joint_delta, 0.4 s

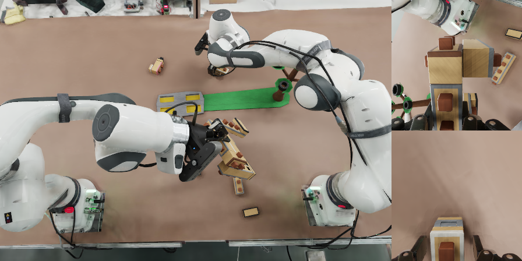R joints 28 56 10 -69 -12 125 -19, 615 -85 17, 0 -1 -100, 88 -48 0, 59. L joints -78 -20 -4 -142 -6 167 71, 104 -51 394, 12 -64 -76, -51 61 -60, 31. Camera -94 18 1032, 35 1 -94, -1 -100 -1

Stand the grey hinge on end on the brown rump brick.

R499500500500503499497460 L500500500500500500500469
